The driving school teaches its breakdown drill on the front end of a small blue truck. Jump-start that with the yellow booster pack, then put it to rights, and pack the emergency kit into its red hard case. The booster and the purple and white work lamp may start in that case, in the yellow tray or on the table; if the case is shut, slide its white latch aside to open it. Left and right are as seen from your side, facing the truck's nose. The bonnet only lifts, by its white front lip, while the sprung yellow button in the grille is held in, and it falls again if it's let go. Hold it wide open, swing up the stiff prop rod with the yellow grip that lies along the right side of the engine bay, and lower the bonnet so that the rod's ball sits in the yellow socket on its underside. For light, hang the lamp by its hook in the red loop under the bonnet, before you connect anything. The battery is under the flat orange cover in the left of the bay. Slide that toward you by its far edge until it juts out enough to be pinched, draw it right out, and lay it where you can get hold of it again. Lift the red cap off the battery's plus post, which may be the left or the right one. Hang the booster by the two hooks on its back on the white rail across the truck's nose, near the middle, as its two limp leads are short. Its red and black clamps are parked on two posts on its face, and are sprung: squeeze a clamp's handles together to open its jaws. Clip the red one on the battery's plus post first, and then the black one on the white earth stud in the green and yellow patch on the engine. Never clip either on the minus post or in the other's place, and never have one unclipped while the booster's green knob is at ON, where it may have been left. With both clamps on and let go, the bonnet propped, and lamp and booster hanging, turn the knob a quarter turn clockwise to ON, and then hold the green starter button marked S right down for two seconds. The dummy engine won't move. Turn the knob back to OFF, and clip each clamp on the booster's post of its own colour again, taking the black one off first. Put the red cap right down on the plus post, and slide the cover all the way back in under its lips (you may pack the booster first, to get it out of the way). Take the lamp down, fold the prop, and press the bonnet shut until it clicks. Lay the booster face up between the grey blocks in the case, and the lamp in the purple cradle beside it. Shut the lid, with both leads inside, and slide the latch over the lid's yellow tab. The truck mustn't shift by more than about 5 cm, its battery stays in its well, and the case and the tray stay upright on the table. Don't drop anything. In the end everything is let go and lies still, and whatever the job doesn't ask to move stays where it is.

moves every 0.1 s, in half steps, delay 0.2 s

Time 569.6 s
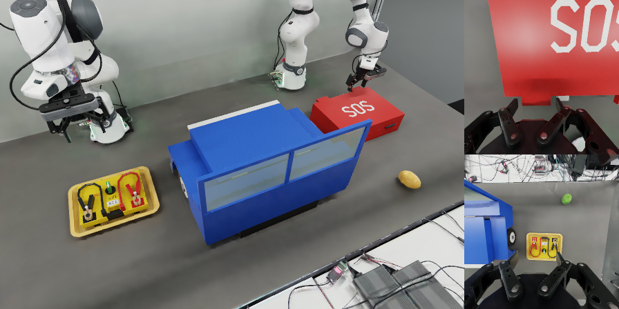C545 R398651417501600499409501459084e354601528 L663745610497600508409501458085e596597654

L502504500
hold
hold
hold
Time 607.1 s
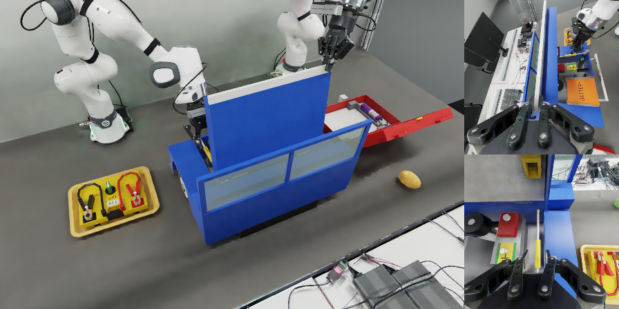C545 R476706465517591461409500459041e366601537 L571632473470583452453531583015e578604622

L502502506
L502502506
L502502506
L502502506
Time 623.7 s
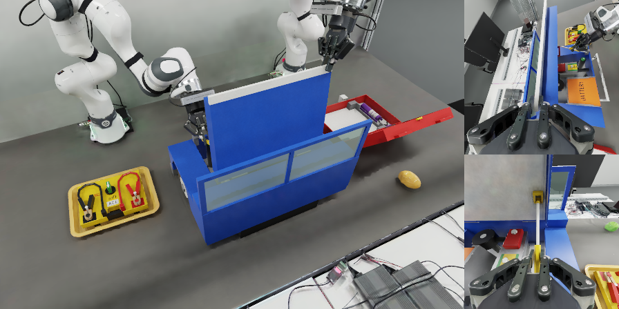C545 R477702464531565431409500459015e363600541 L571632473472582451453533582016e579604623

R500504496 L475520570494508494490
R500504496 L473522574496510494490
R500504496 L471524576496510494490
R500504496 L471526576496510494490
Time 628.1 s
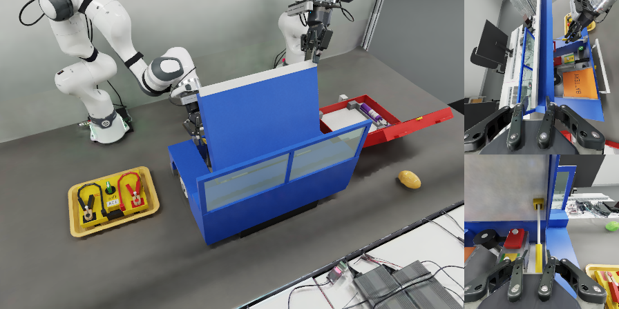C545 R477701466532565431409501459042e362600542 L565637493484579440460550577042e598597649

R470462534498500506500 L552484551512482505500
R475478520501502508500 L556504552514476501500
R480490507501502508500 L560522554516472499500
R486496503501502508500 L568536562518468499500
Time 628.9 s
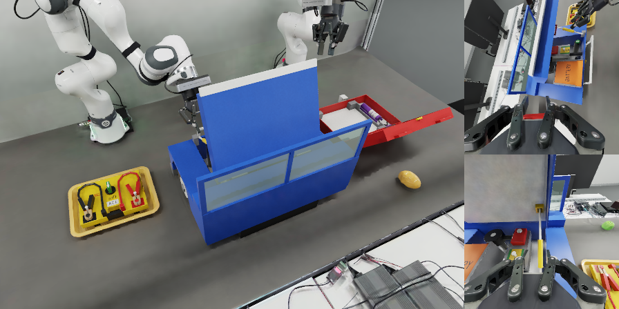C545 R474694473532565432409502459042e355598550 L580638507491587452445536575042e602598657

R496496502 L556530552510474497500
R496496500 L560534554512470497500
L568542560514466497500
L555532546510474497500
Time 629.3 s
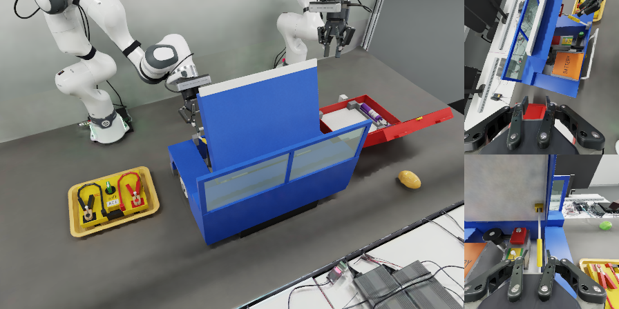C545 R473694473531566431409500459042e355598550 L588644514495590458436530571042e604598661

L557534548510472497500
L560538552512470497500
L568544558514466497500
L555530546508474495500
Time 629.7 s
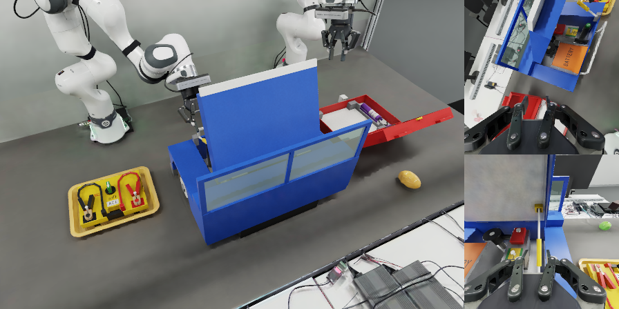C545 R473693473531566431409500459042e355598551 L596651520499593464428524565042e604598664

L557532546508474495500
L559538550510470497500
L568546556512466497500
L555534544508474495500
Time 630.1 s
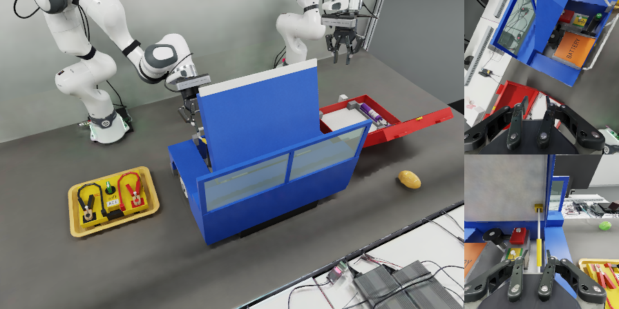C545 R473693473531566431409500459042e355598551 L603657526502595470421520558042e604599666

L555536544508474495500
L557540546508472495500
L568548552510468495500
L555534542506474496500
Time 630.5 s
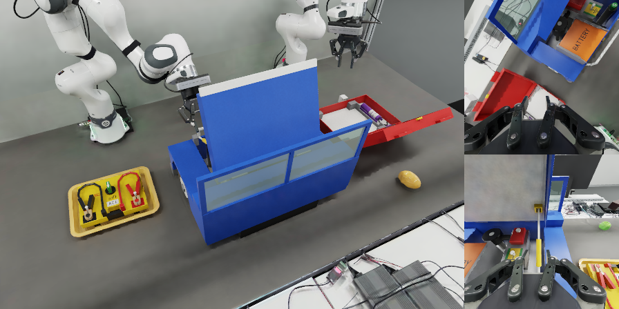C545 R473693473530566431409500460042e355598551 L610665532505597477415516550042e604599667

L557536544508474497500
L561540544508470497500
L569550549510468497500
L557538538506474496500
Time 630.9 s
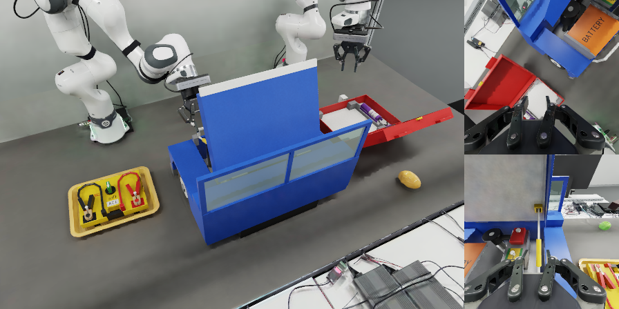C545 R473693473530566431409500460042e355598551 L617672537506598482410513541042e604599668

L559540538508474495500
L561544538508472493500
L569554539508468493500
L558542530506474494500
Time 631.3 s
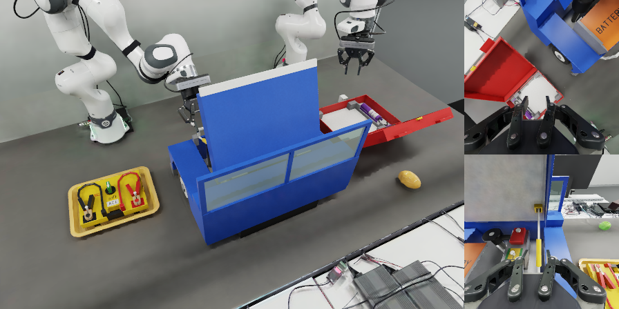C545 R473693473530566431409500460042e355598551 L623679543507599488405510531042e603599669

L560546528506474494500
L566550526508474493500
L574560529509470491500
L563548520507476491500
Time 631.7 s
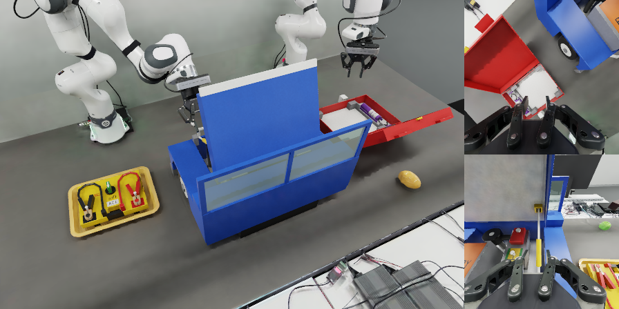C545 R473693473530566431409500460042e355598551 L629686549506600493403508521042e603599670

L565552520507476489500
L568556522509474489500
L576564527509470491500
L565550520507476491500
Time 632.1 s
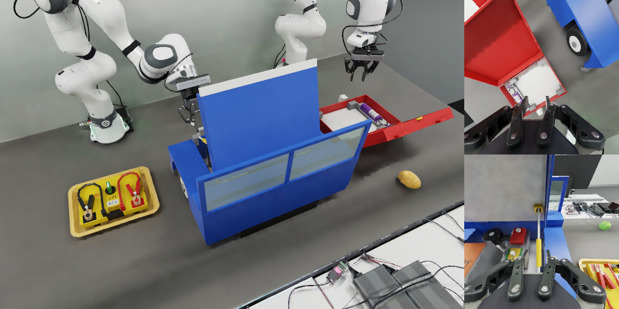C545 R473693473531566431409500459042e355598551 L635694554506600498401506512042e603599668

L568554522509476491500
L570556523509474491500
L574564529509472491500
L564550522507478491500
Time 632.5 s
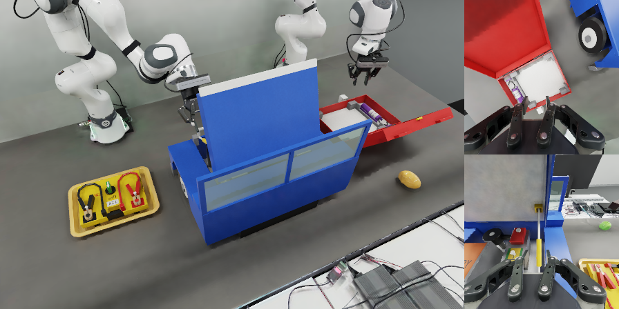C545 R473693473531566431409500459042e355598551 L642702558506600503400506503042e602598665

L564554524509476491500
L564556526510476493500
L570564529510472493500
L560550522508478493500
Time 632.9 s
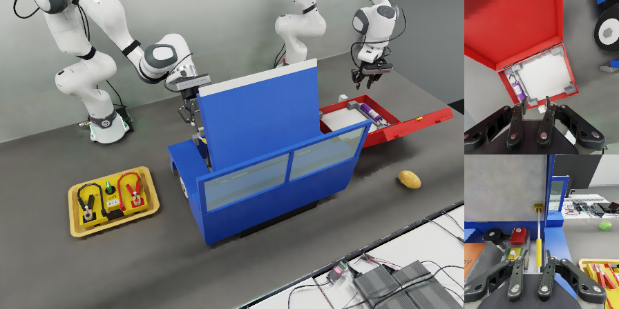C545 R473693473531566431409500459042e355598551 L649710563506600507400507494042e602597660

L560554524508476495500
L560556524508476495500
L566564530508474497500
L556550522506478496500
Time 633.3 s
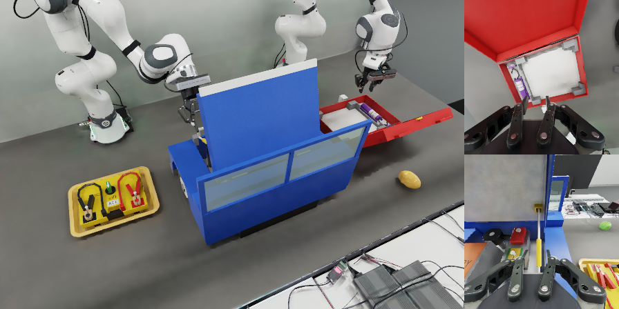C545 R473693473531566431409500459042e355598551 L657719568506599512401508485042e601597653

L560552526508480495500
L564556530508480495500
L571562535508480497500
L562548528508484497500
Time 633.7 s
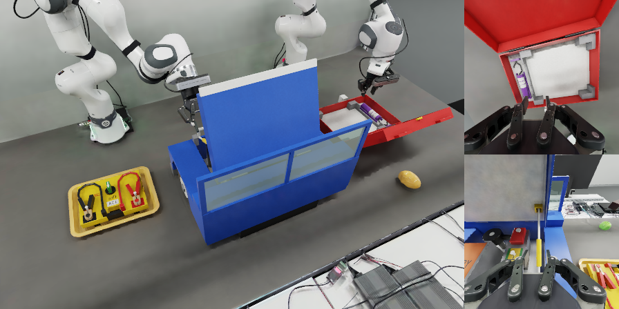C545 R473693473531566431409500459042e355598551 L662726572505599516403509476042e601598646

L566546530508486495500
L566542526508486495500
L568538524508486495500
L566534522508488493500
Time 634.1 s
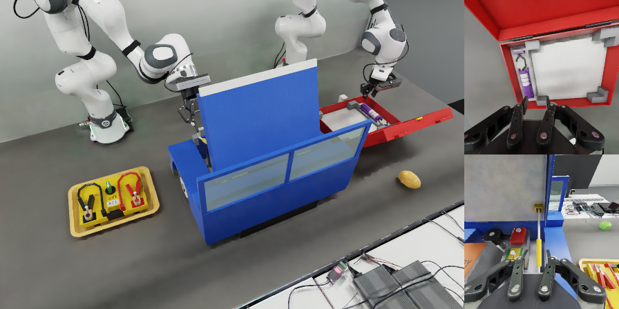C545 R473693473531566431409500459042e355598551 L668734578503598519405508470042e601599638

L563528518508490493500
L555522512506492494500
L551518509504492496500
L547514507504494496500
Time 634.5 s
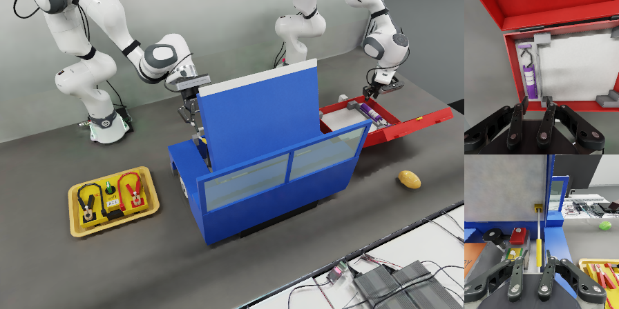C545 R473693473531566431409500459042e355598551 L673739582502598522407510465042e601601631

L544512505504494496500
L542510505504494496500
L540510503504496496500
L538510503504496496500
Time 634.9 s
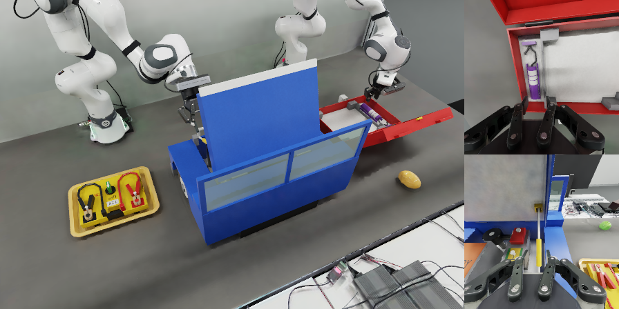C545 R473693473531566431409500459042e355598551 L676742585501597523408510463042e602603627

L536508500502496496500
L532506496
L530502494
L528500492
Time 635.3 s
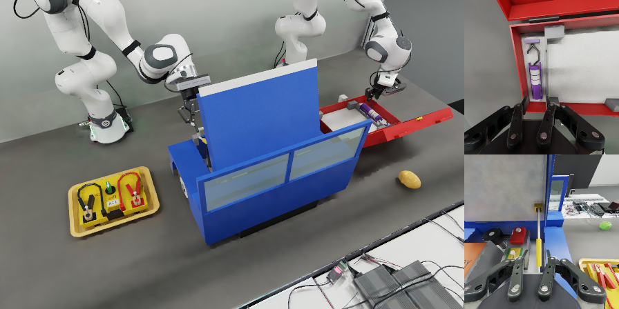C545 R473694473531566431409500459042e355598551 L677743586501597524408510462042e602603626

L526500492
L524500494
L516502497
L508502499
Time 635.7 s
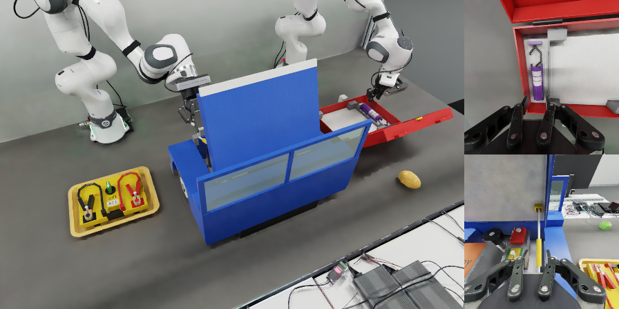C545 R473693473531566431409500459042e355598551 L679743585502597523408511461042e602604624

hold
hold
hold
hold
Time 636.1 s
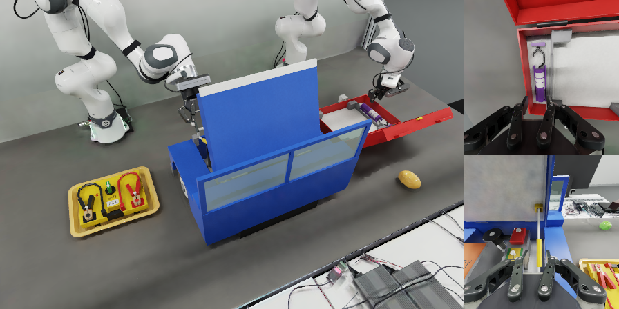C545 R473693473531566431409500459042e355598550 L681744585503597524409512461042e603605622

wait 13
L496520506500500500494
L493544515500498500494
L493556518500498500494
L497562520
L503560520
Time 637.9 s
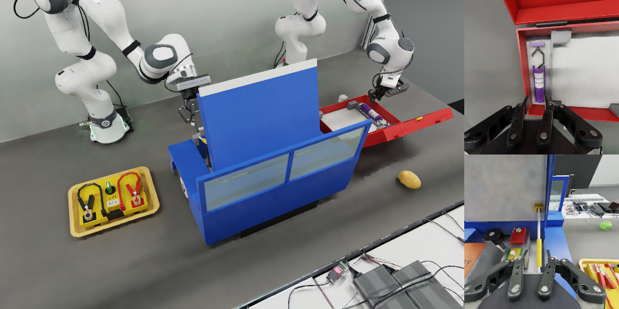C545 R473693473531566431409500459042e355598550 L680745585502597523409511460037e603605622

L509558515506502498500
L511558513506502498500
L511556513508502497500
L509556515508502497500
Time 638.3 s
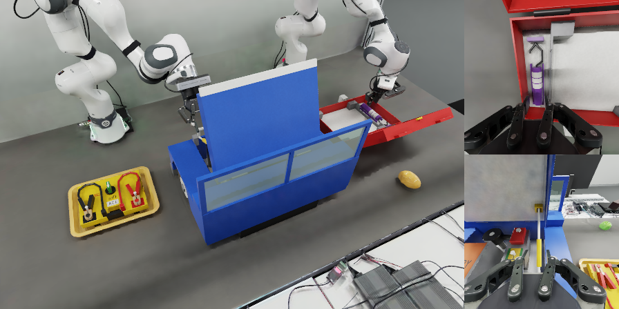C545 R473693473531566431409500459042e355598550 L679750587501598521409510459036e604606620

L509552515508502497500
L509548513506502498500
L509544513506502498500
L507544514506502498500
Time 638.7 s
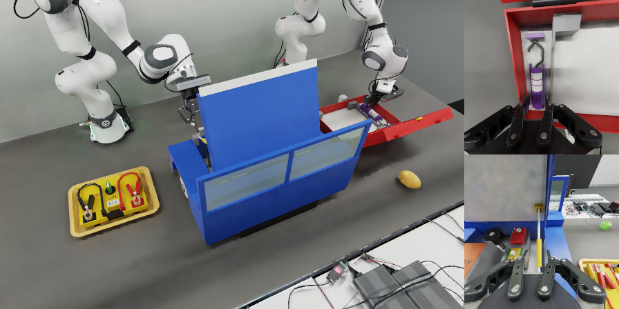C545 R473693473531566431409500459042e355598550 L679755588502598522409511459036e605608617

L507544514
L505540512
L505534512
L505530510
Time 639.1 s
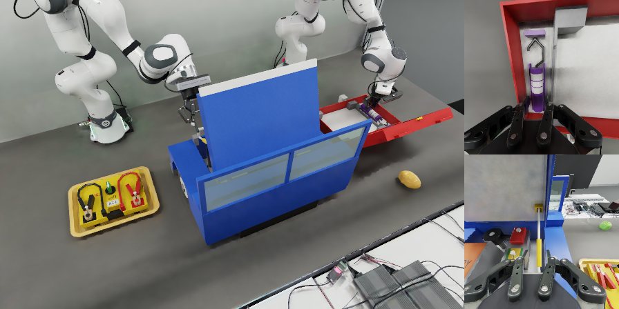C545 R473693473531566431409500459042e355598550 L680758589502598522409511459036e606609615

L505526510
L505526508
L505526510
L505524508
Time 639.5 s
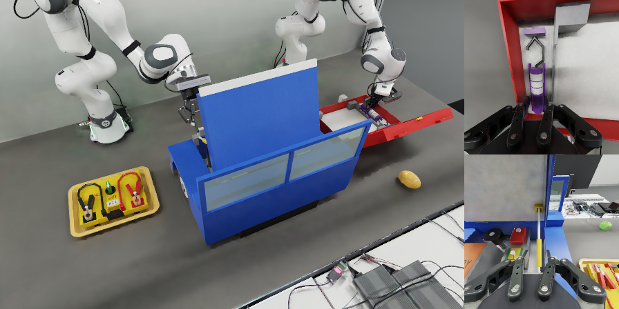C545 R473693473531566431409500459042e355598550 L680759589502597522409511459036e606610614

L506518506
L506508502
L506500498
L506498498
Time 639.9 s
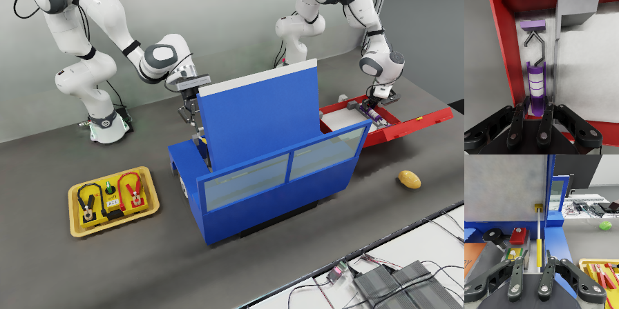C545 R473693473531566431409500459042e355598550 L680762590503597524409513460036e606612612

L506498498
L504498498
L502498498
hold
hold
